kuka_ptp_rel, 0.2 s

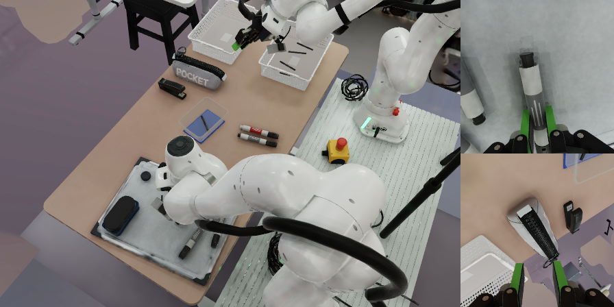R joints 30 -18 -9 -147 1 165 -136, 526 -217 203, 54 25 -81, 27 86 44, 36. L joints -16 -13 5 -153 1 140 -93, 400 329 32, 0 0 -100, 99 -12 0, 19. Camera 50 710 1151, 26 -46 -85, -87 -49 0

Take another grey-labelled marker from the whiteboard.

L: PTP_REL {A1 -0.67, A2 -3.50, A3 -0.66, A4 2.32, A5 -0.81, A6 -5.78, A7 0.19}
L: GRIP(0.0)
